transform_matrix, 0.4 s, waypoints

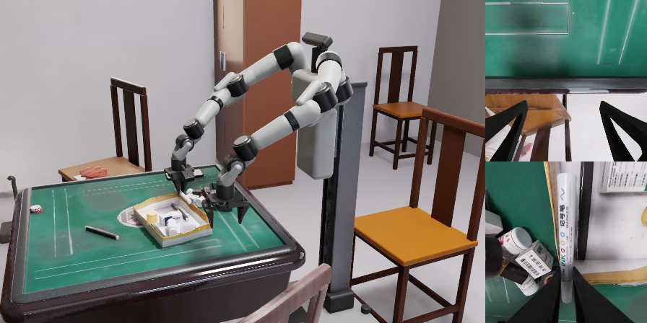R 534 -36 75, -1 1 -100, 99 15 -1, 14. L 477 365 123, 0 1 -100, -100 0 0, 88. Camera 890 1712 840, -31 -89 -34, -94 33 0
right matrix: -0.150 0.989 -0.010 0.534 0.989 0.150 0.010 -0.036 0.011 -0.009 -1.000 0.075; gripper: 0.014
left matrix: 0.001 -1.000 0.000 0.477 -1.000 -0.001 0.010 0.365 -0.010 0.000 -1.000 0.123; gripper: 0.088

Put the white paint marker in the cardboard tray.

right matrix: -0.183 0.983 0.001 0.538 0.983 0.183 0.006 -0.031 0.006 0.002 -1.000 0.079; gripper: 0.000
left matrix: 0.000 -1.000 0.001 0.476 -1.000 0.000 0.000 0.375 0.000 -0.001 -1.000 0.130; gripper: 0.090
